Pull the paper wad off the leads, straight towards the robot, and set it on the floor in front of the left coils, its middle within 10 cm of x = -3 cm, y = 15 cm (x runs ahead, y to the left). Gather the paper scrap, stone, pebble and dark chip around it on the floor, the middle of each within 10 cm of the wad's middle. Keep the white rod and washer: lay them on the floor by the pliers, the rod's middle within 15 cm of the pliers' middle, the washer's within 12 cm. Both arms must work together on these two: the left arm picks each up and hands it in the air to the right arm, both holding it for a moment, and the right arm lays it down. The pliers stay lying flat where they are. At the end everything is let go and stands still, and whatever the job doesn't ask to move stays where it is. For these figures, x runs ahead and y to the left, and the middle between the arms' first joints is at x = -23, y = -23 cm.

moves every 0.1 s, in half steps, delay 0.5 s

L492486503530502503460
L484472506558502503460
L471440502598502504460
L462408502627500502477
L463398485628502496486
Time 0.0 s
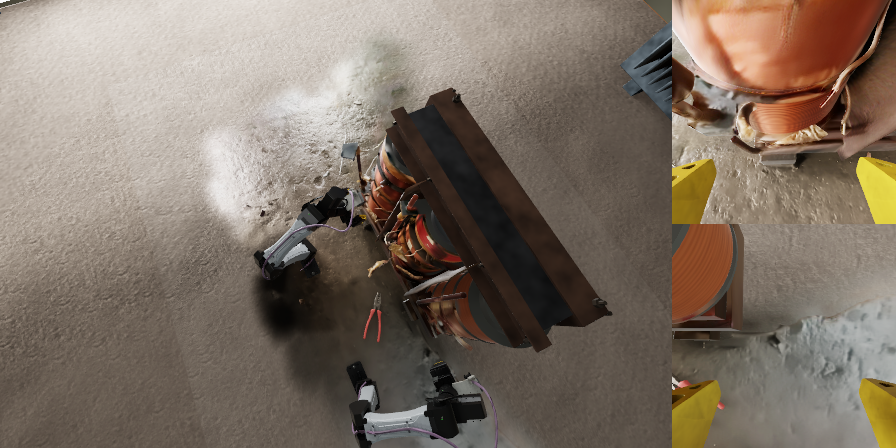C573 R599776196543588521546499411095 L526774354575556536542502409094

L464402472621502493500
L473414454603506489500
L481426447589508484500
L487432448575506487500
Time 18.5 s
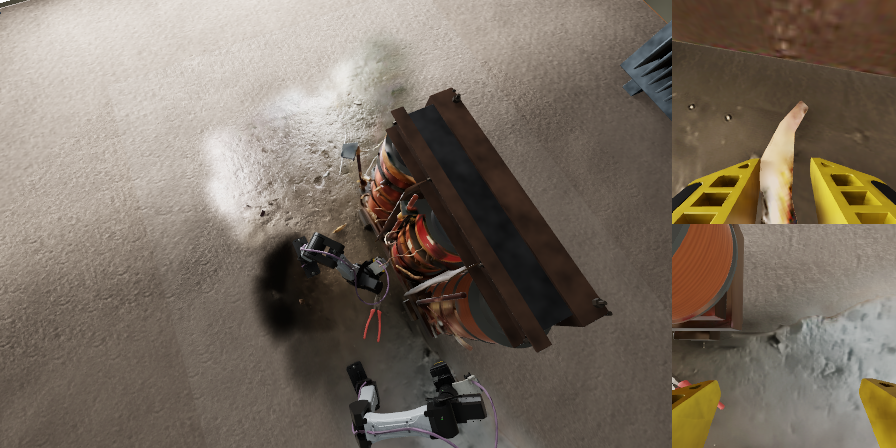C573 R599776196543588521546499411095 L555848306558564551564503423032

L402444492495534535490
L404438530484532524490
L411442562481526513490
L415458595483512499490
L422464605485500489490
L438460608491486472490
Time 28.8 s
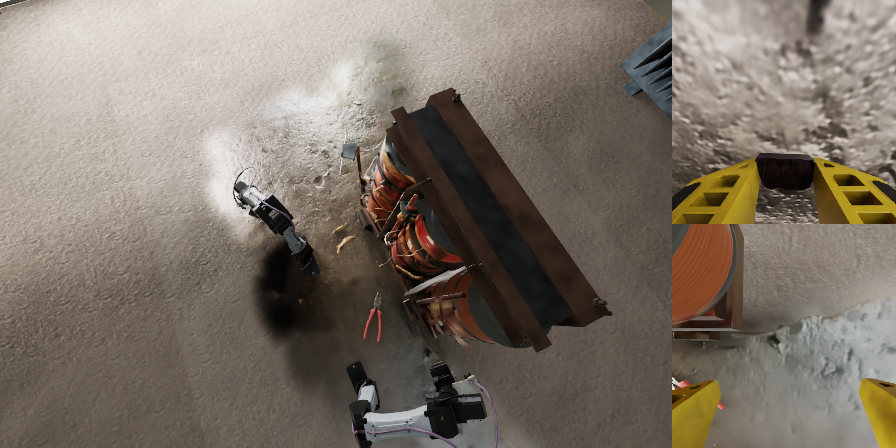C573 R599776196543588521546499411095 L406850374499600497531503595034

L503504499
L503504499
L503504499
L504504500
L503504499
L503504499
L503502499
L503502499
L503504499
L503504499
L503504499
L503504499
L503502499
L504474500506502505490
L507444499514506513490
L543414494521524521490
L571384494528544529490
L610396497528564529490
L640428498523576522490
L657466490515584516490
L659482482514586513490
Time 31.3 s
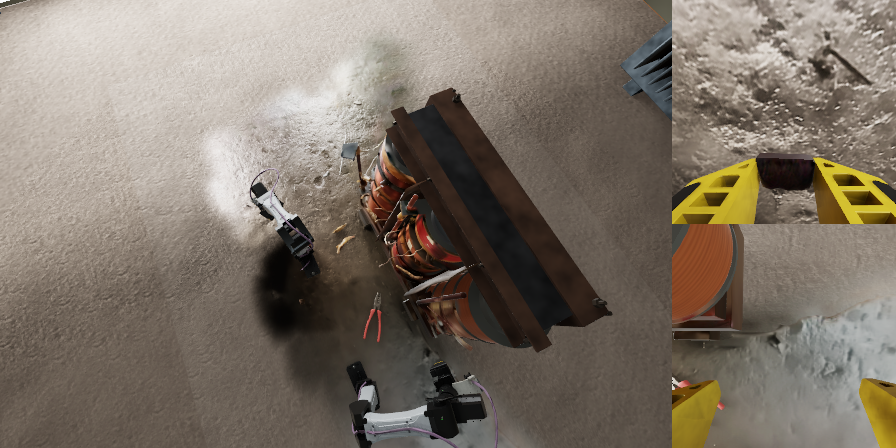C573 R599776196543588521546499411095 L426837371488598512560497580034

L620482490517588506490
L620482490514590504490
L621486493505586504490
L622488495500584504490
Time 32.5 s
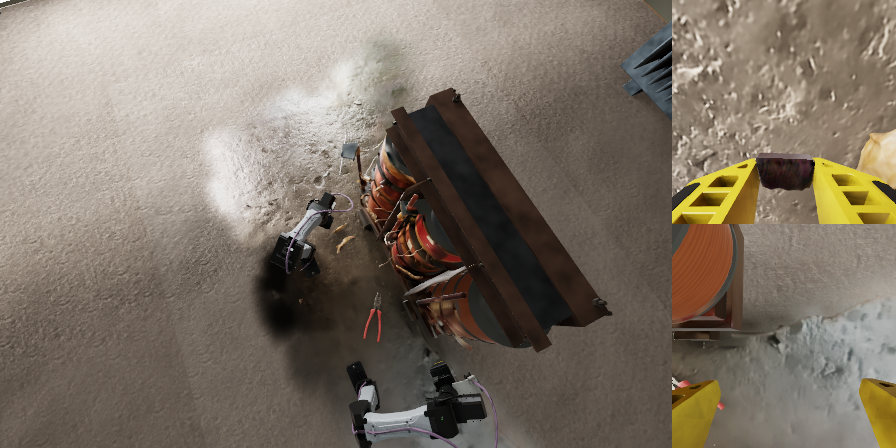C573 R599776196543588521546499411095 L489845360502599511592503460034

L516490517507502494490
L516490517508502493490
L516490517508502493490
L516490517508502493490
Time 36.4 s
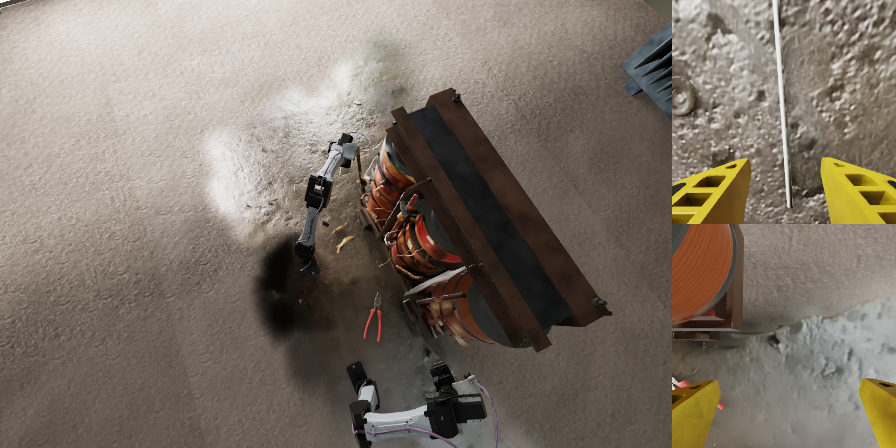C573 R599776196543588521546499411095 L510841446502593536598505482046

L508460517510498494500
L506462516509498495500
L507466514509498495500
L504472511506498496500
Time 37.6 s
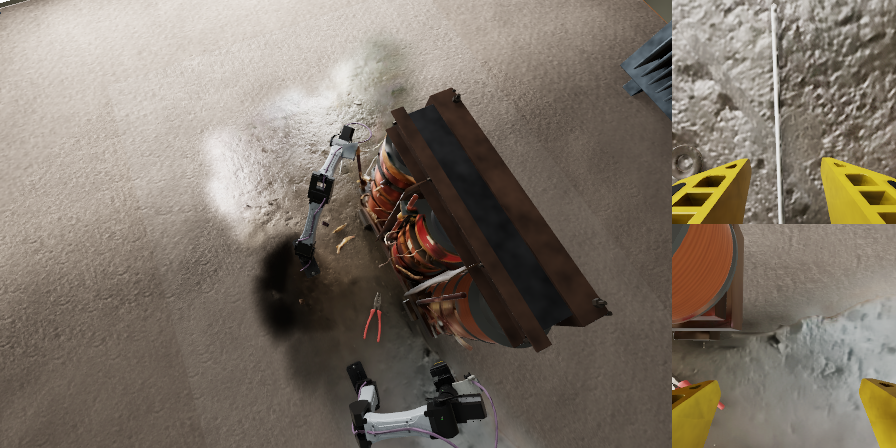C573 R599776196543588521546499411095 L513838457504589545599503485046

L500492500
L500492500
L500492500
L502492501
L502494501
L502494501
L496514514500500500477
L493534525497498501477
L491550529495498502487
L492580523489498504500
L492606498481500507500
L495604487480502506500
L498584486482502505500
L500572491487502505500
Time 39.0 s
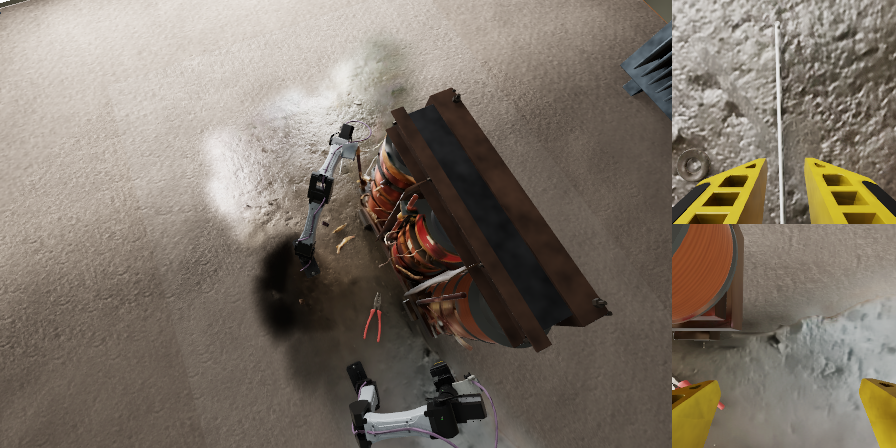C573 R599776196543588521546499411095 L512833462505587550599502486024

L499572493487502505500
L500574491487502505500
L498572490487502505500
L498566490488502503500
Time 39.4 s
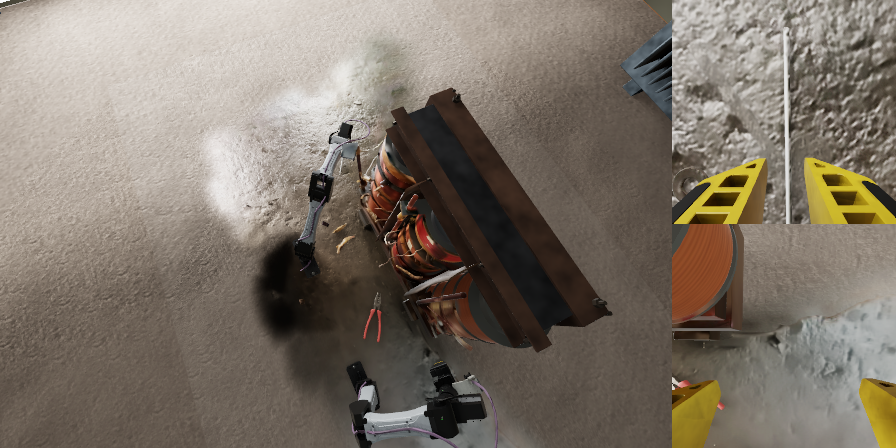C573 R599776196543588521546499411095 L511839463504588547599502487024

L500562491489502504500
L498562490489502504500
L498562490489502504500
L498564490489502504500
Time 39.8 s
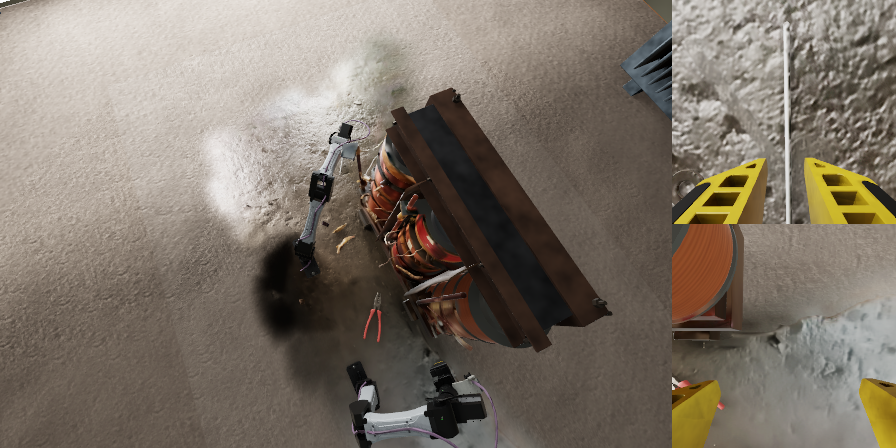C573 R599776196543588521546499411095 L511841463504589546599503487024

L500558491489502504500
L499544493492502503500
L500524496
hold
hold
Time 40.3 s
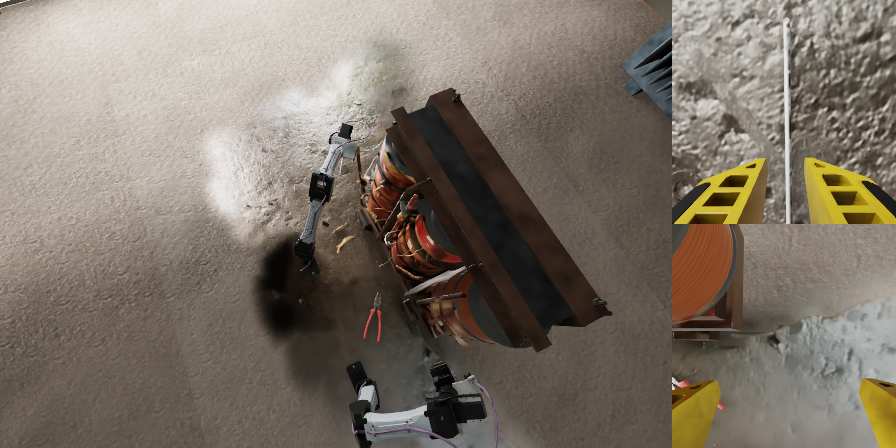C573 R599776196543588521546499411095 L511842463504589545599503487024

hold
L499502497
L499502497
L499502497
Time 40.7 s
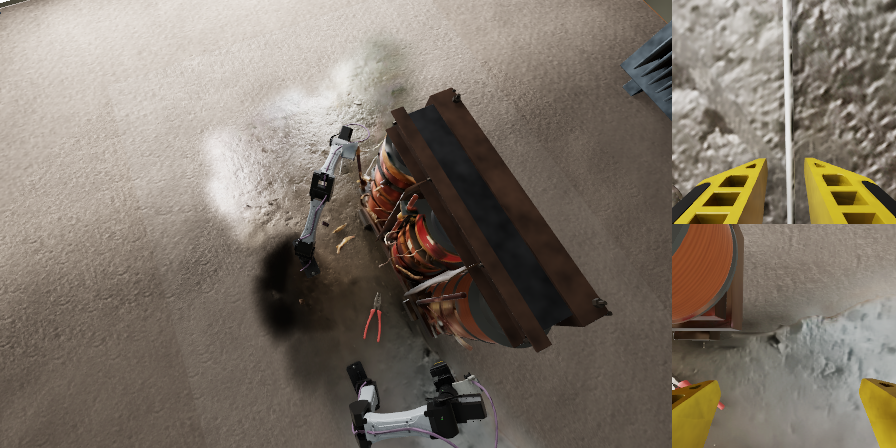C573 R599776196543588521546499411095 L511849462503591541599504486024

L499502497
L499502497
L499502497
L500502496
L499500497497500501475
L499496497497500501475
L500496496497500501491
L502496496
L502496496
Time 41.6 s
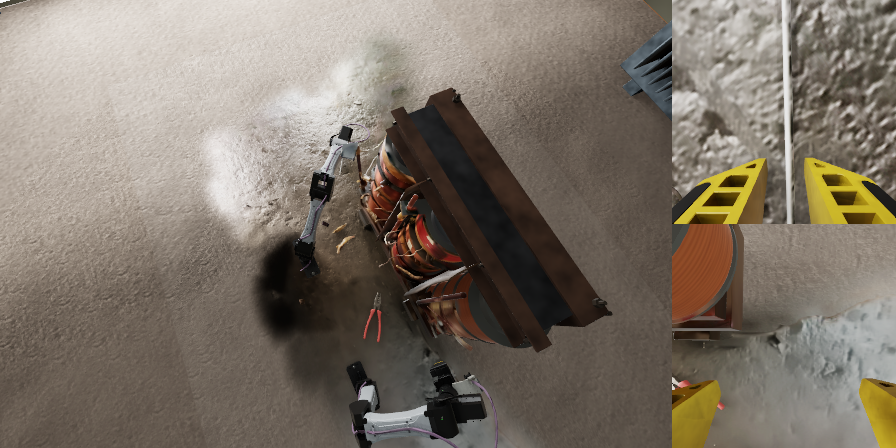C573 R599776196543588521546499411095 L511849462503591542599504486024

L502496496
L502496496
L502496496
hold
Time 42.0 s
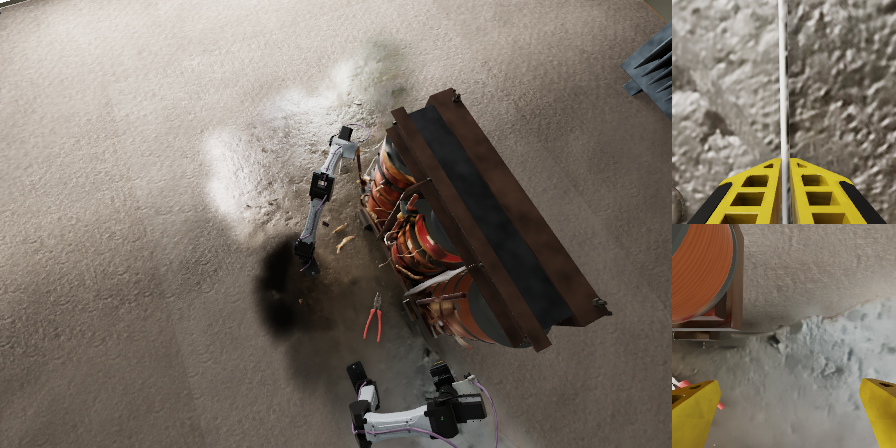C573 R599776196543588521546499411095 L511849462503591542599504486005

hold
hold
hold
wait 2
R500500500500500500462 L500482504505500498496
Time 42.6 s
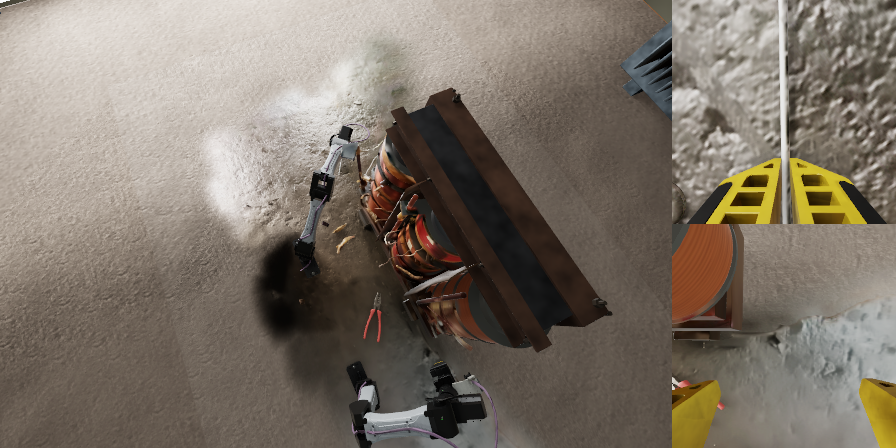C573 R599776196543588521546499411095 L511849462502591541599504486005

R500500500500500500462 L501464507508500497496
R500500500500500500480 L493448481496498500496
L486432454485496504496
L484392440488486497496
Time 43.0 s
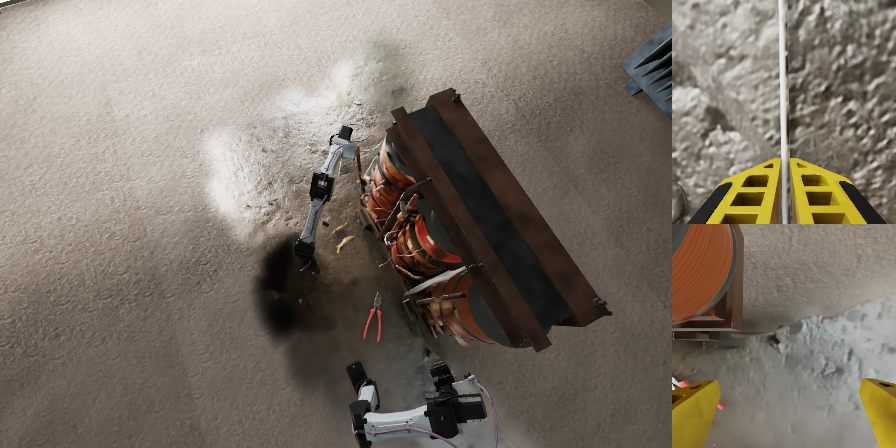C573 R599776196543588521546499411095 L511848462502592540599504486005

L487358439499478488496
L481352409502474486496
L476356387504472486496
L471378360504474486496
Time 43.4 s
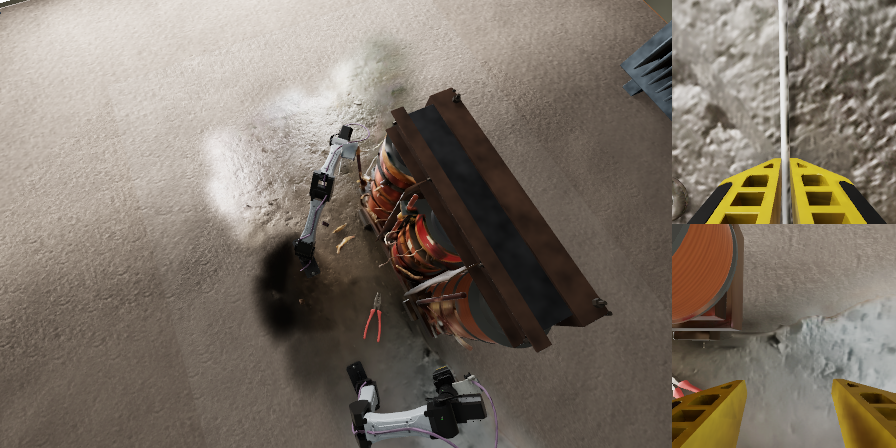C573 R599776196543588521546499411058 L511848460502592538599504486005

L473398355506476487496
L480416349509478485496
L487420350515480483496
L494422349523484480496
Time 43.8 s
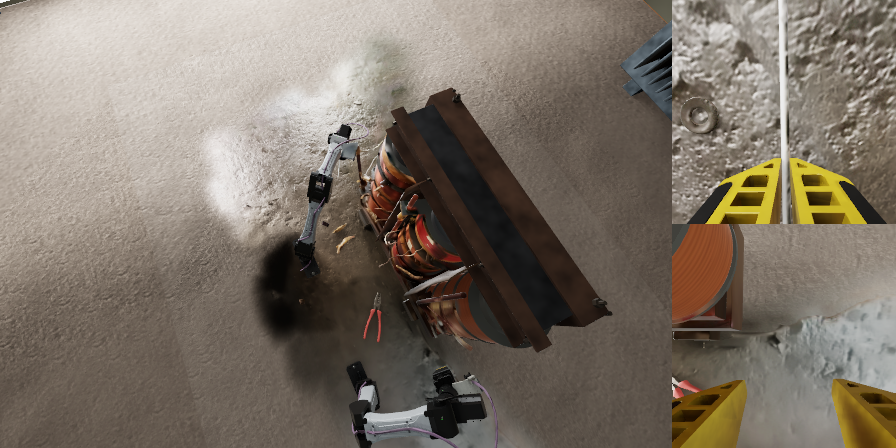C573 R599776196543588521546499411058 L506837448499596528600503494005

L498422349528488478496
L505428348533494471496
L511434346538500467496
R501490525517512484500 L518442349542508462496
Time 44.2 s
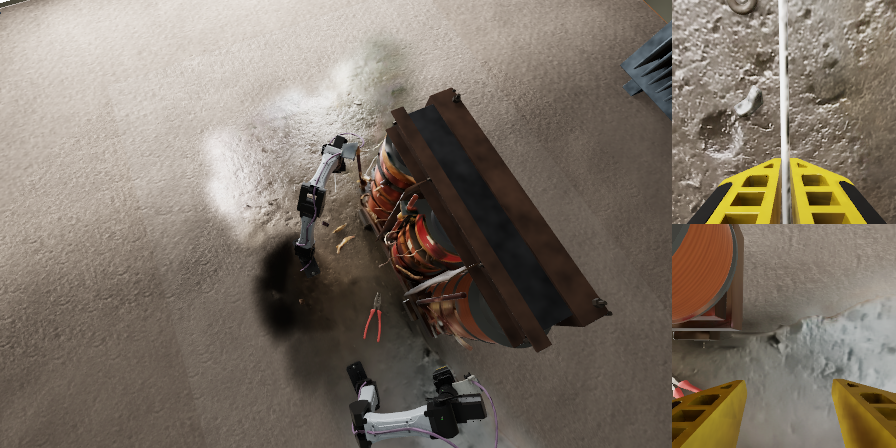C573 R599776196543588521546499411058 L500826421498597523600501505005

R502478552534526470500 L524448354545516457496
R478454598572534454500 L530454366546524449496
R464422629605538441500 L531460373547530443496
R423428636621522455500 L537462378542540434496
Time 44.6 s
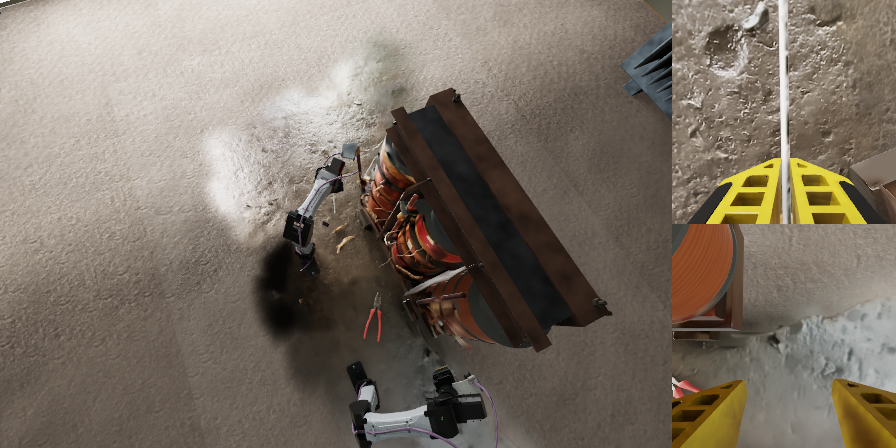C573 R599776196543588521546499411058 L498816392506595531599492507005

R393438633625502470500 L543462381538546429496
R375454620622484495500 L548460383528554427496
R366468611616470512500 L553462379518562429496
R365468598610466534500 L550462375499568440496
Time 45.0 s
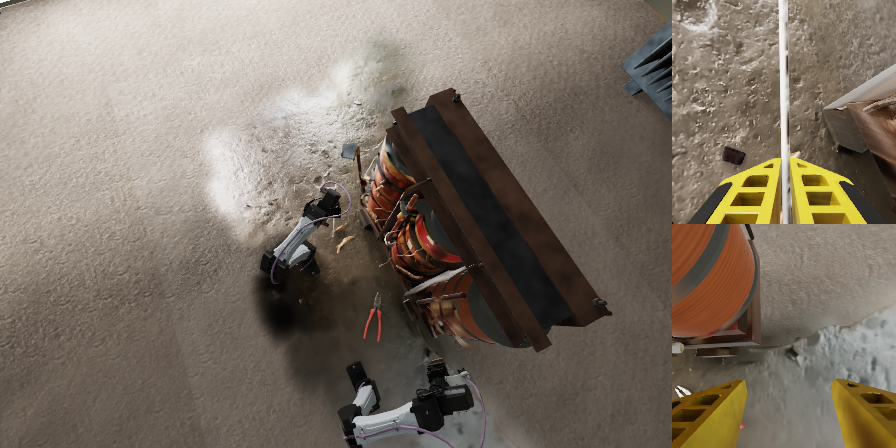C573 R594777205554578532540510409058 L500809365528584546596473491005

R364470591603460549500 L550462366485572451496
R361466583592458568500 L544462359474572475496
R358464577584456579500 L541464347468574492496
R355468573564456590500 L533462341469568514496
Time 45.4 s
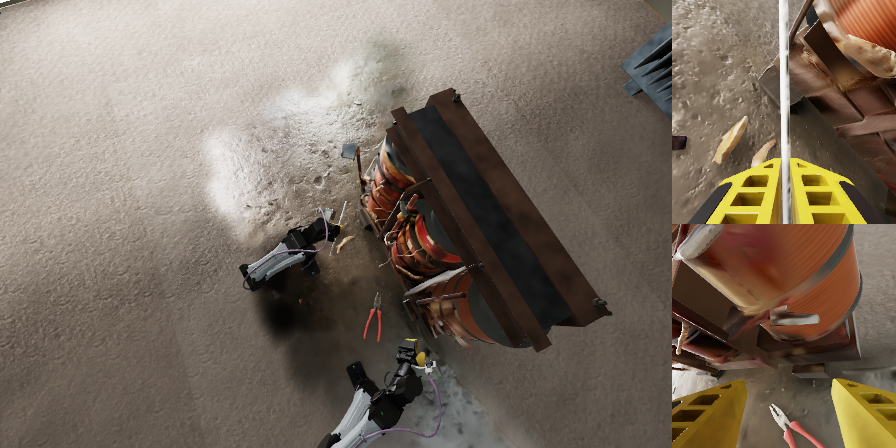C573 R571775224556542571550551430058 L505806341567560544575449457005

R352476570548454596500 L528452341470558526496
R356502567523460584500 L524444341477550525496
R356530562503462570500 L517444342483544523496
R377558546486470535500 L510446366489538510496
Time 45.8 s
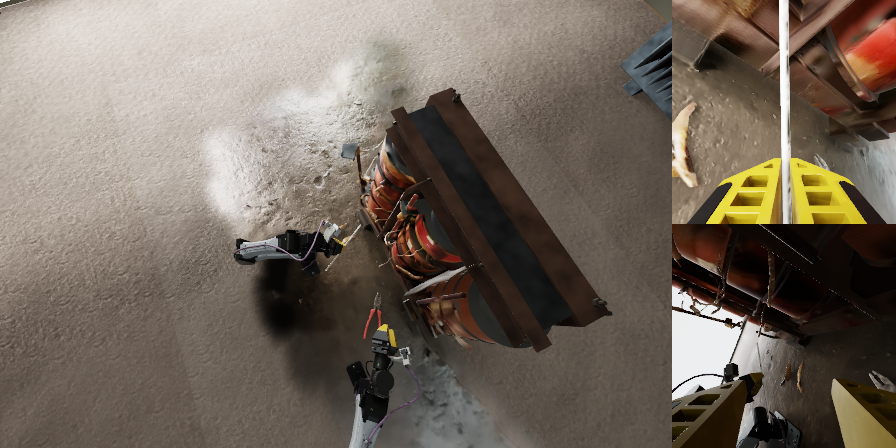C573 R546780239523518596545585473058 L511805317585552502541436435005

R400574530477476507500 L509446387493532501496
R447546515486488498500 L509454434490518493496
R480510506 L509456467488508488496
R501484503508502502500 L510462487484500486496
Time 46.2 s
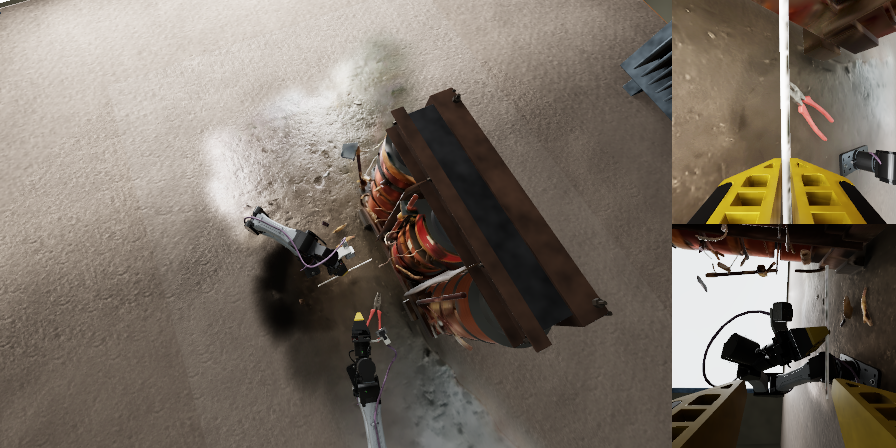C573 R520786251489510599511599492058 L514805290563571468530440426005

R503480504508502502500 L509464491486500487496
R503480504508504502500 L509464491486500487496
R503480504508504502500 L509464491486500487496
R503482504508502502500 L509466491486500487496
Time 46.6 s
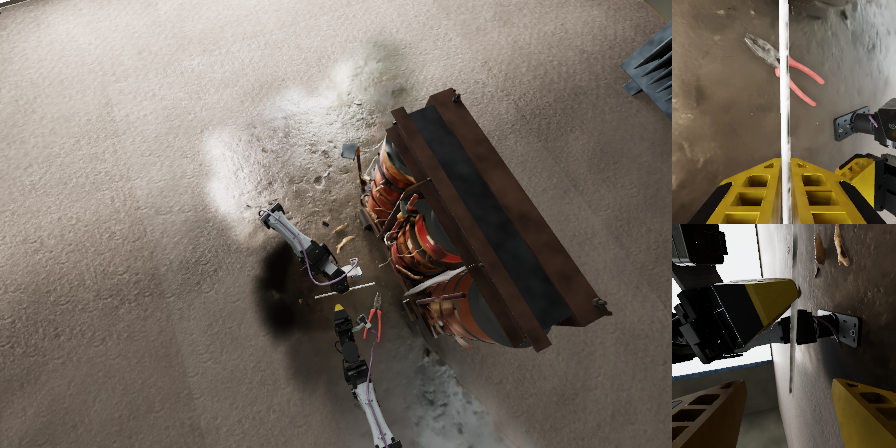C573 R504800256474524593507597477058 L515803274549578461522445419005

R500484500506502501500 L508474493490498489496
R500490500 L506486496494498493496
R500494500 L504496497
L504502502
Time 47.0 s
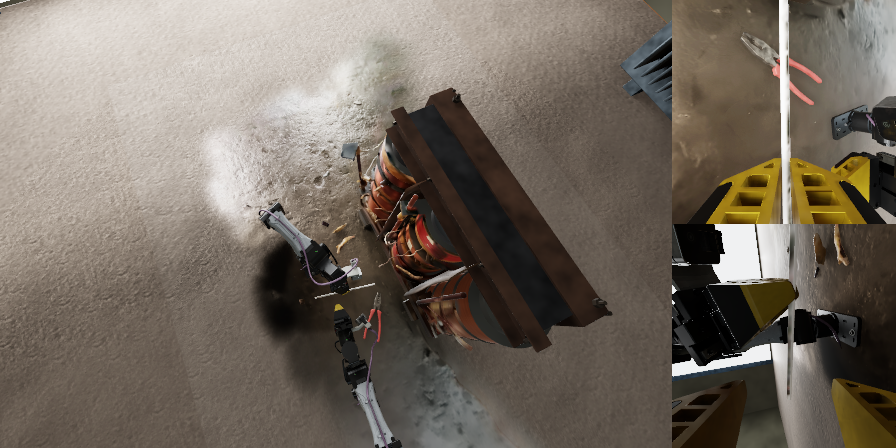C573 R504800256474524593507597477058 L515802273549577459522444420005

L501502503
L501504503
L501504503
L499504502
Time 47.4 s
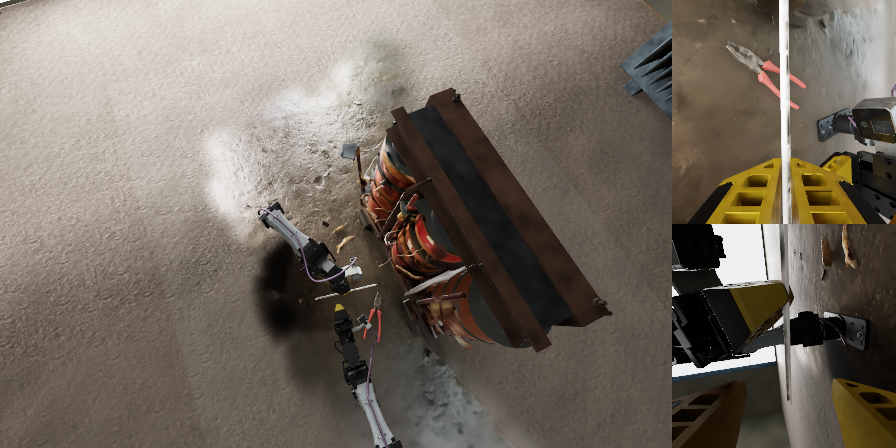C573 R504798257475521595506598480058 L516798272553572455519438423005

L499504502
L497504501
L497504501
L497504501
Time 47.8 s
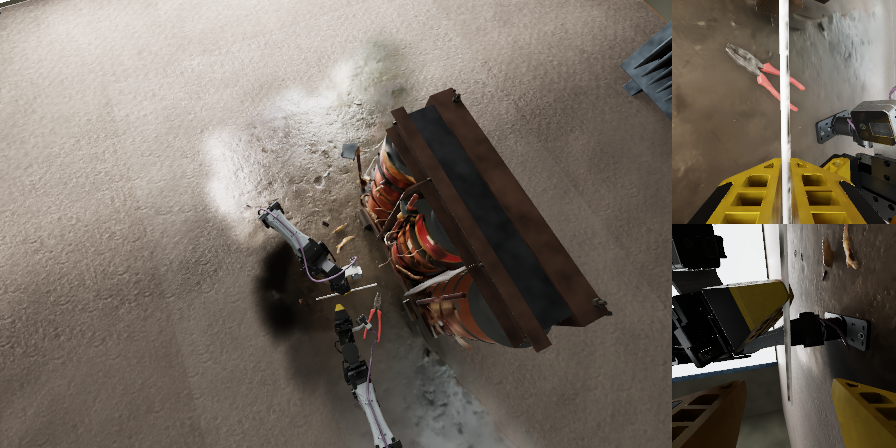C573 R504797257475521595506598480058 L516798272554572456519438424005

L499504502
L499504502
R493506523492500498500 L499504502
R487514547485502495500 L499504502
R485514559483502494500
R489518557485502495500
R496514540488502497500
R495506533492502498500
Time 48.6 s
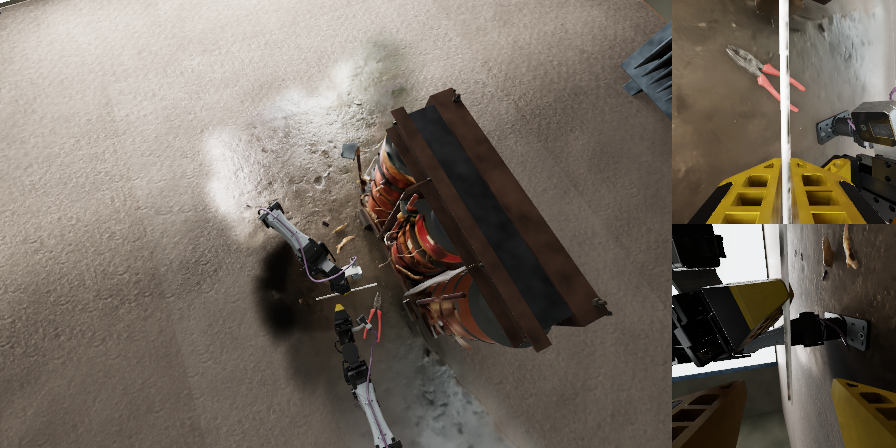C573 R504797257475521595506598480058 L516798273554572456519438424005

R501504521494502499500 L498504499
R504506511 L498504499
R508504506 L497502496
R509504504
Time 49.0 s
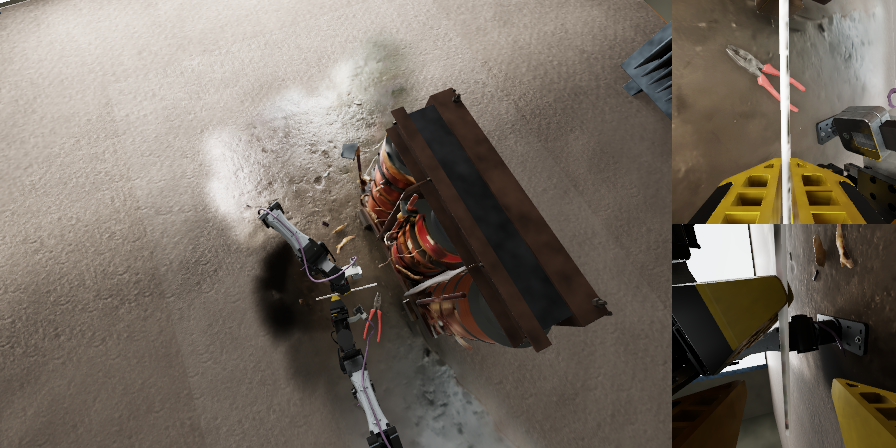C573 R500799265476529593509596472058 L516798273554572456519438424005

R509504504
R508504506
R508504506
R509504504
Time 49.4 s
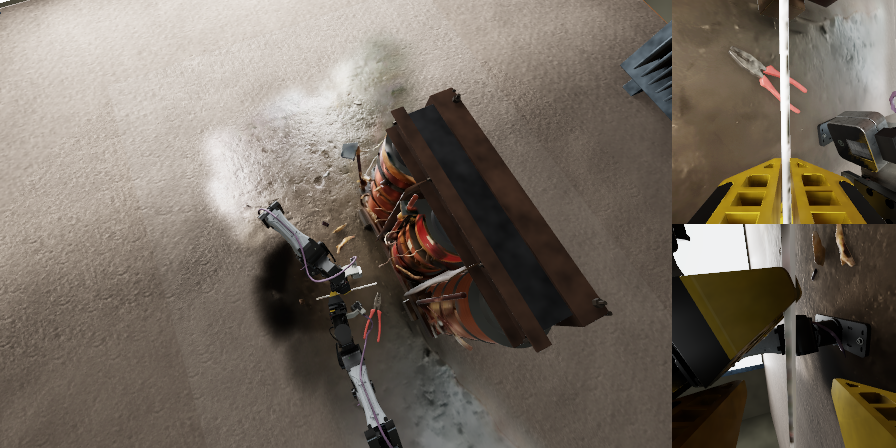C573 R499800268476531592510595470058 L516798273555572457520439423005

R510502502
R510502502
R510502502
R510502502
R508500502
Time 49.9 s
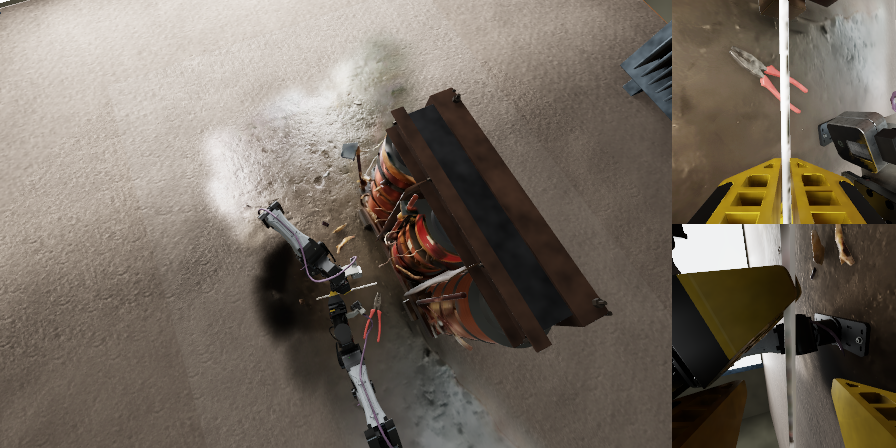C573 R499800268475532591510595470058 L516799273555572457520439423005

R508500502
R507500503
R507500503 L499498497
R507500503 L499498497
R507500503 L497498496
R505500503 L497498496
R505500503 L497498496
R505500503 L497498496
R505500503 L497498496
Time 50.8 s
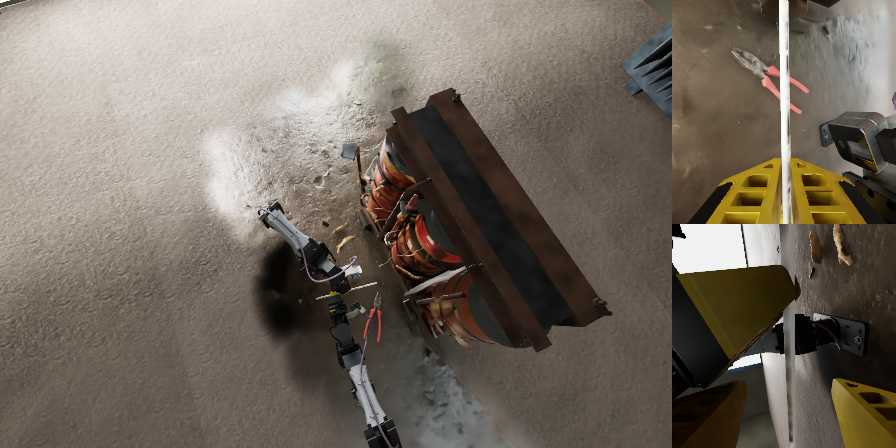C573 R499800268475532591510595469058 L517799273555572458520440423005

R505500503 L497498496
R505498503 L497498496
R505500503 L497498496
R505500503 L497498496
R504498502 L497498496
R504500502 L497498496
R504498502500504500460 L497498496
R505498503500504500460 L497498496
R502502501501502498462
R491502496501494498482
R486498496503492499495 L503498504
R486496496502492501500 L503498504
R486496496502492501500 L503498504
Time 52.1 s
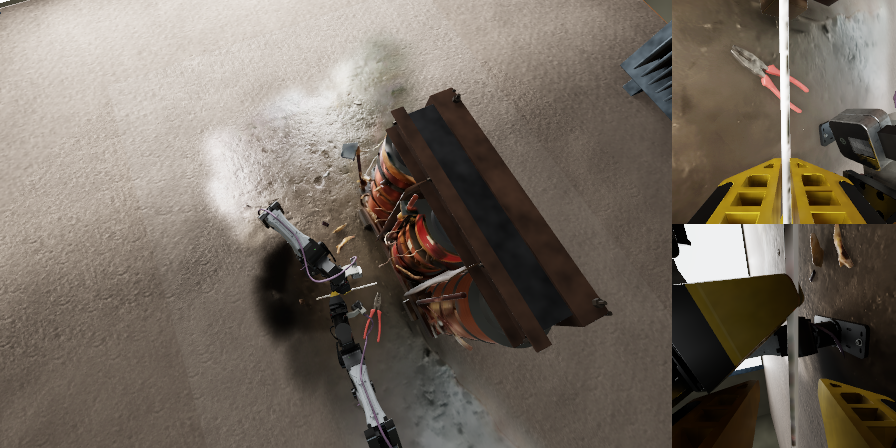C573 R500800269477532592509595469029 L516799273554572457520439423005

R486496496502492501500 L503498504
R486496496502492501497 L503498504
R486496496502494501497 L503498504
R486496496502494501497 L503498504
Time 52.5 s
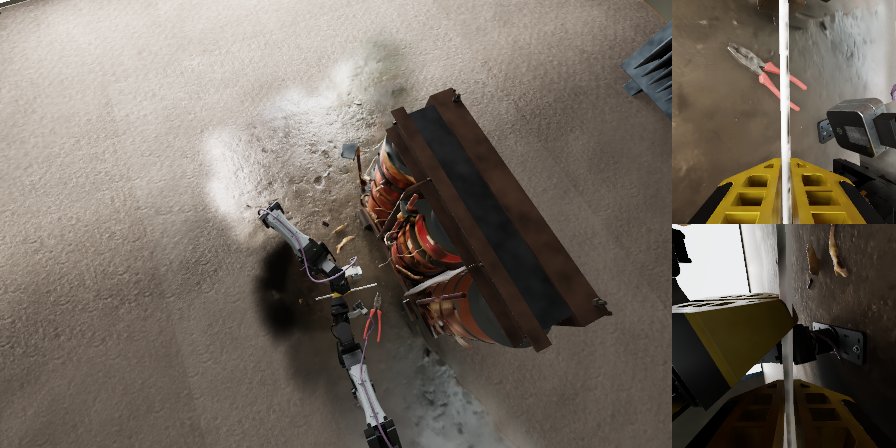C573 R502801269480533592509594468005 L516799273554572456519439423005

R488496497502494501497 L503498504
R493496497 L503498504
R493496497
R495496497
R495496497
R495498497
R495498497
R495498497
R495498497
R495498497
R495498497
R496498498
R496498498
R496498498
R496498498
R496498498
R496498498
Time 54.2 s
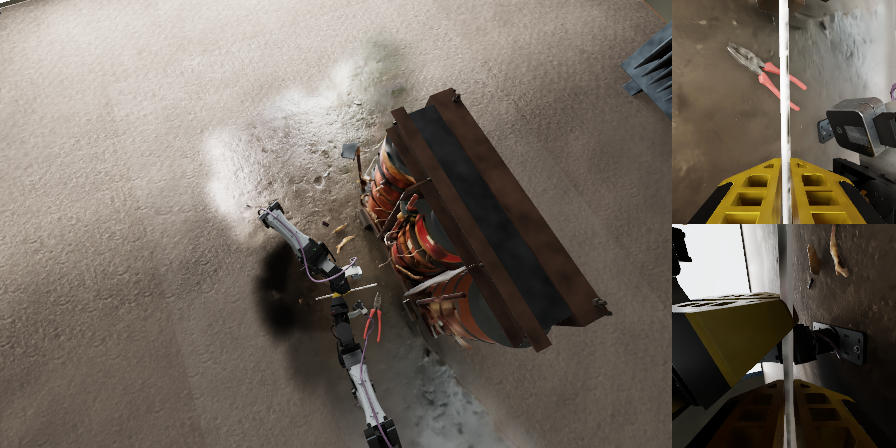C573 R502800269479532592509595469005 L516799272554572456519439423005

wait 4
L500502500502500501540
L500502500502500501540
R502504501 L500502500502500501535
R515512505495508496497 L500502500499500502509
R520516505495510496497 L500502500499500502505
R520516505495510496497
R518514504495510496497
R515514505495508496497
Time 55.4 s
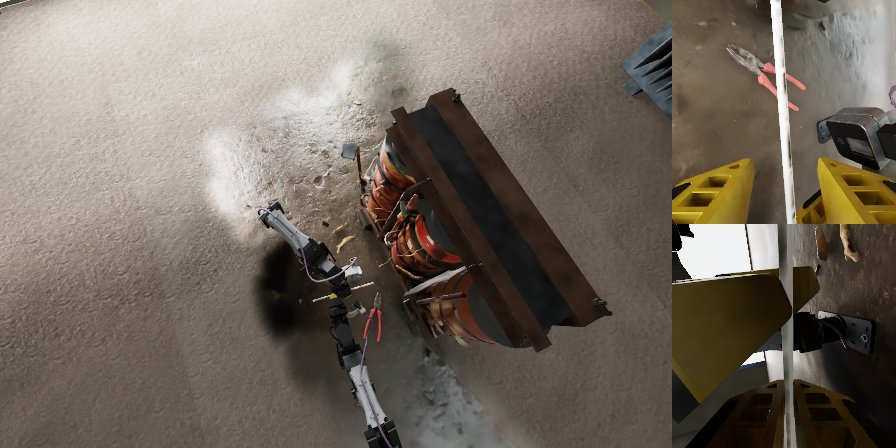C573 R498798268473530592509595471005 L516798272554572456519439423044

R510514502495506497497 L485482513494502490500
R505512503495504497497 L472464527485504480500
R514540467486496482497 L484462572494494466500
R522566435478488467497 L503478610505480461500
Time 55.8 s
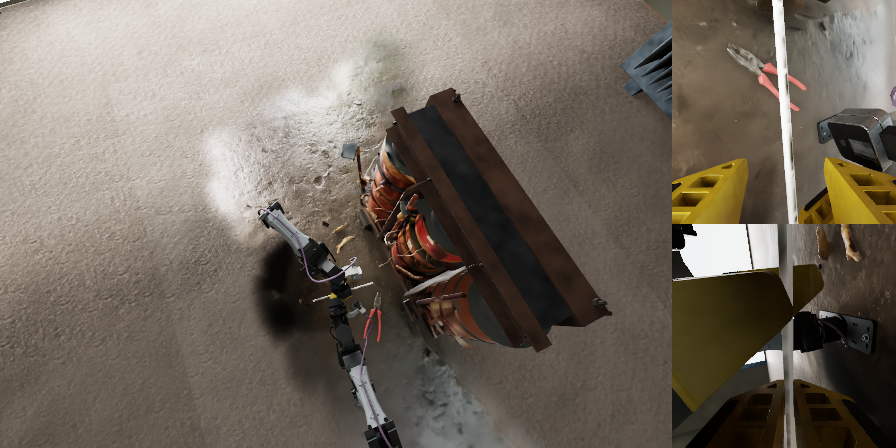C573 R499798268474530592509596472005 L516798272554572456519439423051

R538610396456472439497 L535516642525458474500
R547640376437460417497 L549542654536446490500
R548636379429452416497 L540554660539440503500
R547628381424450422497 L522554665537440506500
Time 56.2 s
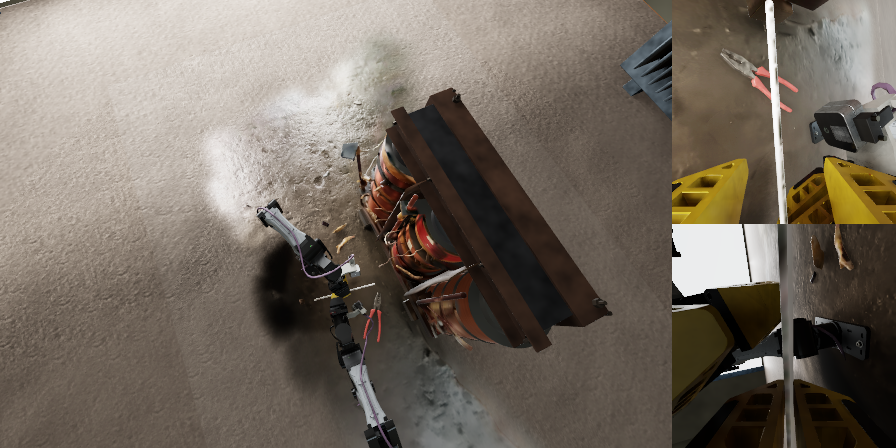C573 R500800269477532592510595469005 L514793275559565452514433427051

R545594391426450436497 L496550664532440511500
R539562403430452447497 L479548662529438514500
R533544416431452459497 L458548655524438520500
R531542420428454466497 L444550651521438525500
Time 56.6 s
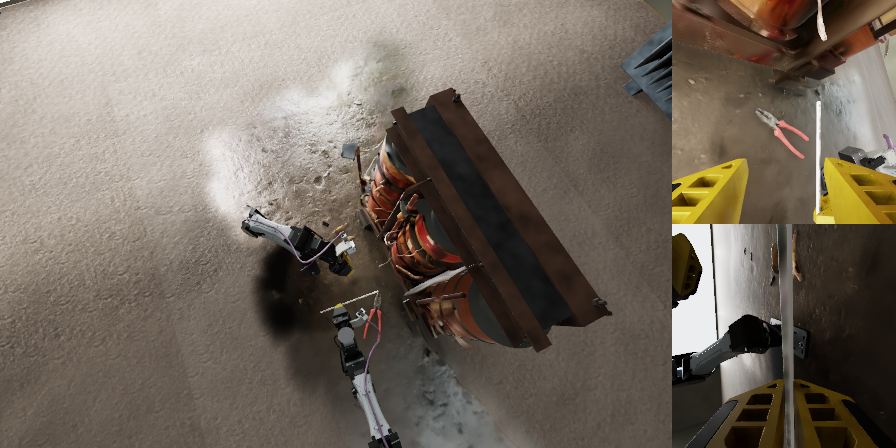C573 R506812257481554582538581455005 L519790299579556476523436427051

R526540439430460476497 L435550648512440535500
R520536458433464482497 L431554647504442544500
R513546495449478491497 L434558646490450550500
R509556524461490497497 L437546643481456549500
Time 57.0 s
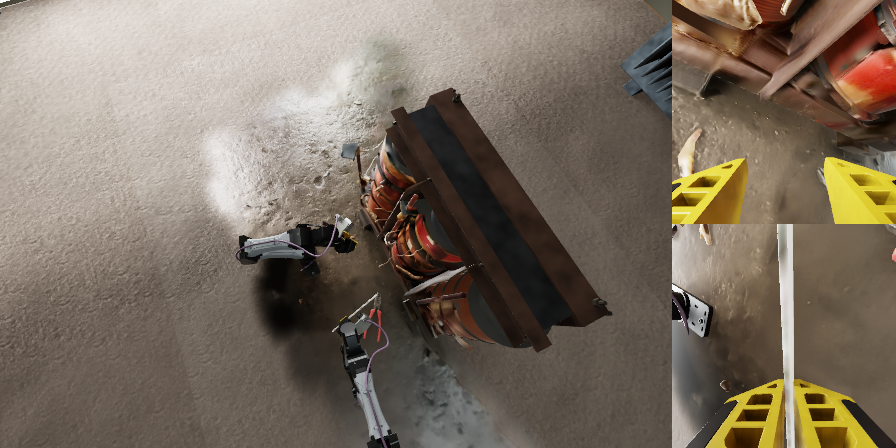C573 R514826244491584554571543444005 L519795328578559520556449434051

R503560521473500501497 L444536646477468544500
R498556514481504502497 L448534648475476539500
R495538506489504504497 L452538648473486534500
R494528504494504504497 L455540647476492528500
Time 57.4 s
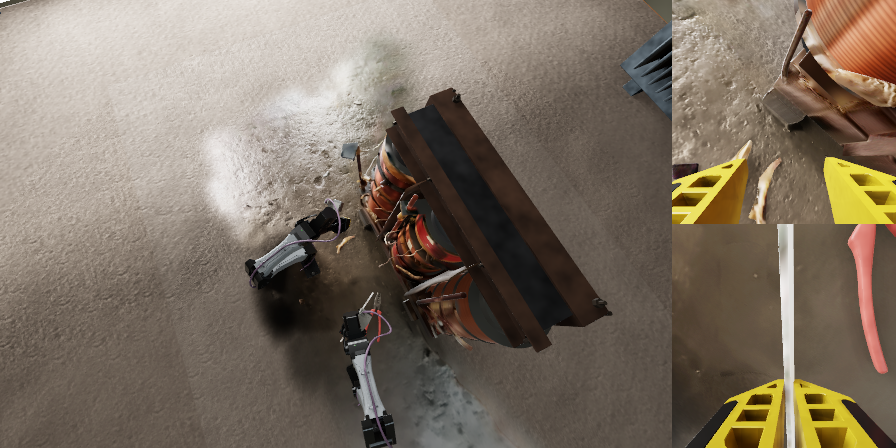C573 R518833240499597522584513448005 L508802355551570550585465461051

R494526493491504505497 L462544646480500524500
R496526480488504503497 L467548646482506520500
R497522479488504503497 L471554646485510517500
R498516477489504504497 L475554647489514515500
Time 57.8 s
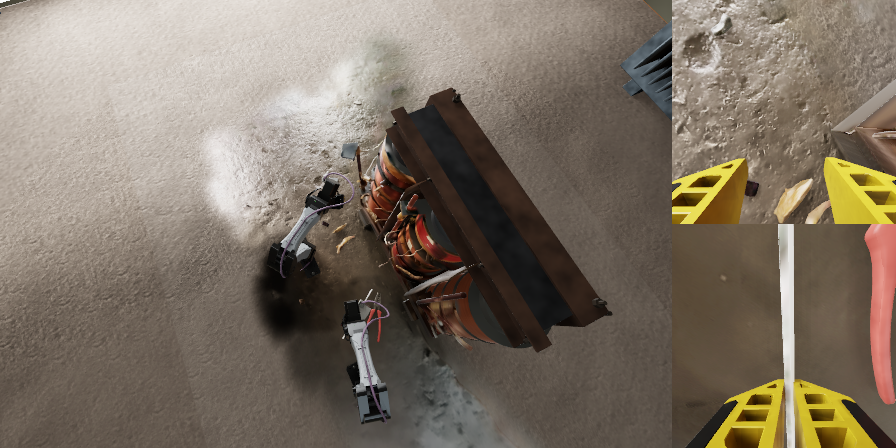C573 R520844243502600507586502448005 L499810382520587546598485487051

R497510479489502504497 L478560645492516512500
R497508479491502505497 L483562644495518511500
R497508479491504505497 L486564637498516508500
R497508479491504505497 L490564630502514505500
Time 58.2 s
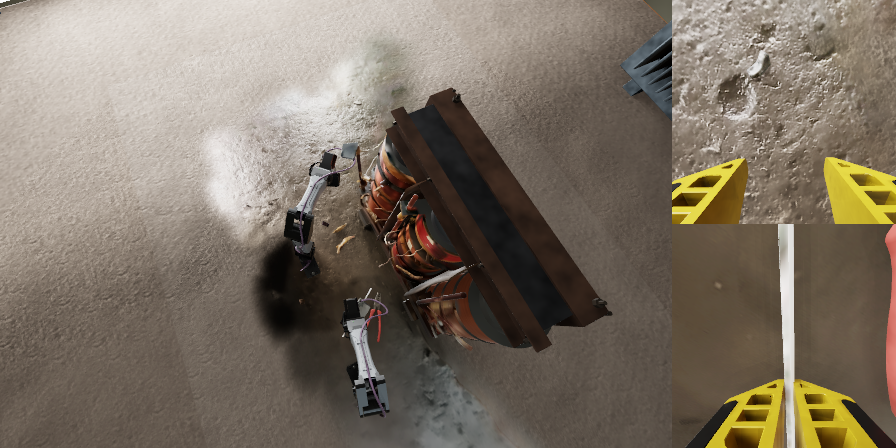C573 R520847244502600505586501448005 L494818409507593537600496491051

R496508480492502503497 L491556604503506504500
R498504486493502501497 L490548586503500499500
R499502488496502500497 L492534545
R499502493 L495522515
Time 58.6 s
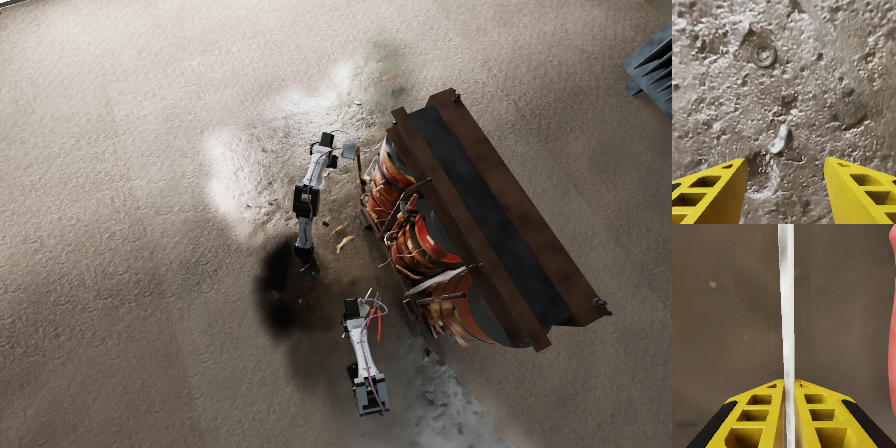C573 R520848244502600504585501448005 L491827440503593536599503484051

R500502496 L496518494494498499500
L497516492494498499500
L497516492494498499500
L497516492494498499500
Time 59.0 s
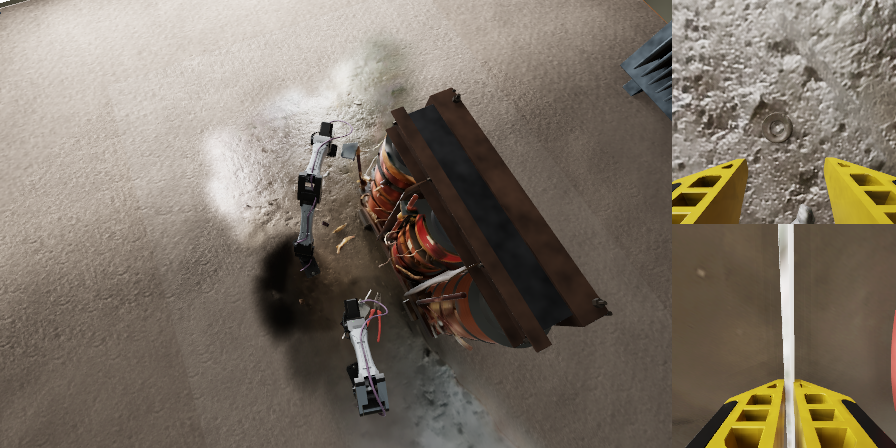C573 R520849242501600502585500448005 L490833457503591541598505483051

L497516492494498499500
L498516495494498499500
L498514495
L499508497
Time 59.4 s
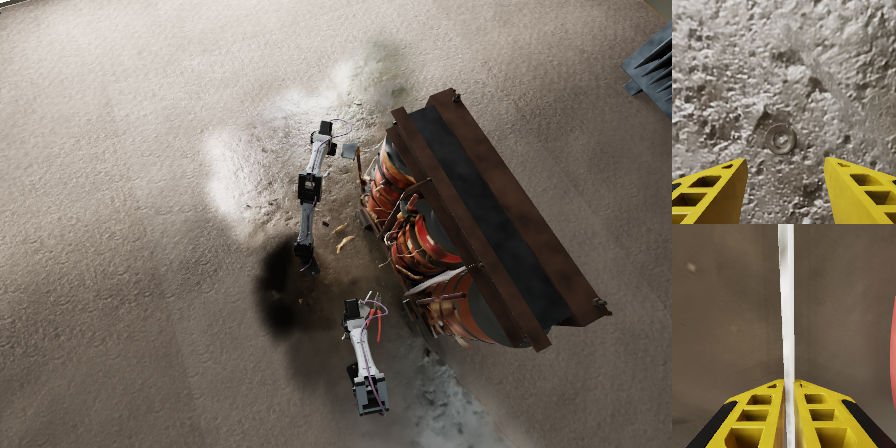C573 R520849241500600501585500447005 L490834457503591541598505483051

hold
L499496502
L499496502
L499496502
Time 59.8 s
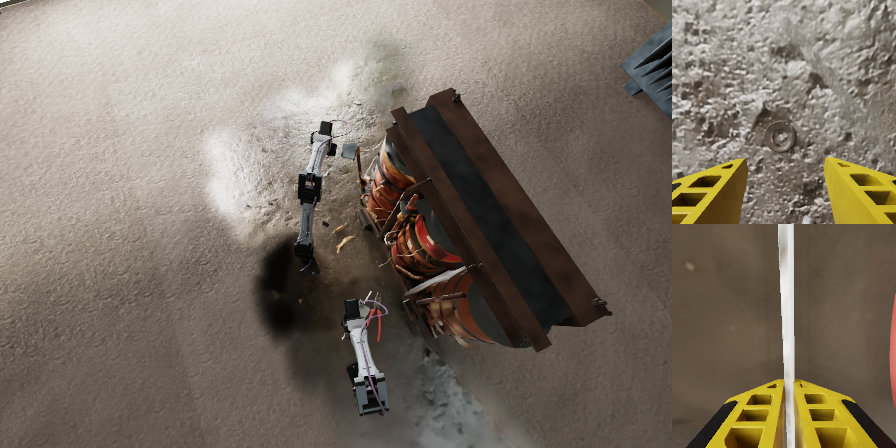C573 R520849241501600501585500447005 L490835457503592539598504483051

hold
hold
R500498500500500500516 L497520512498500499500
R500498500500500500516 L494542522496502500500
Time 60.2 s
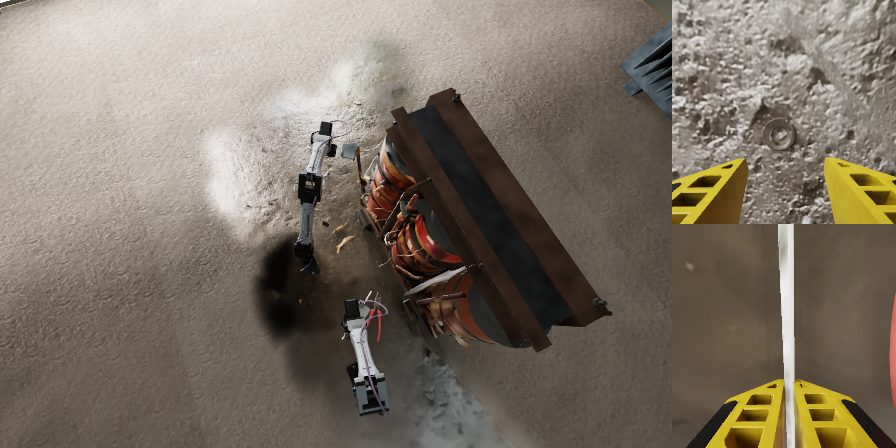C573 R520849241501600501585500447005 L490836456503592538598504483051

R501474494500500500513 L492556521493502501500
R502450486 L492566512490502502500
R502414486504500500500 L496550498490502502500
R502384492513500501500 L500528500
R498380514521500503500 L502512501
